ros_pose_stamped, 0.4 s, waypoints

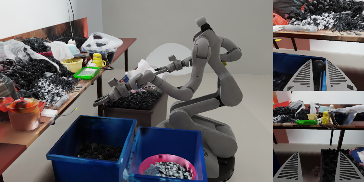R 345 -255 11, 94 1 -34, 1 -100 1, 119. L 679 383 -39, 87 11 -49, 13 -99 2, 43. Base. Camera 152 1973 651, 15 -93 -34, -99 -16 0
right_pose: {position: {x: 0.3448, y: -0.2551, z: 0.0114}, orientation: {x: -0.819, y: -0.007, z: -0.573, w: 0.001}}
right_gripper: {position: 0.1188}
left_pose: {position: {x: 0.6785, y: 0.3834, z: -0.0385}, orientation: {x: -0.860, y: -0.061, z: -0.506, w: 0.027}}
left_gripper: {position: 0.0431}
base: {forward: 0.0000, left: 0.0000, turn_left: 0.000}

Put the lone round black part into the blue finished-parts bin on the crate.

left_pose: {position: {x: 0.6485, y: 0.4834, z: -0.1191}, orientation: {x: -0.873, y: -0.106, z: -0.472, w: 0.056}}
left_gripper: {position: 0.0373}
base: {forward: -0.0001, left: -0.0001, turn_left: 0.001}
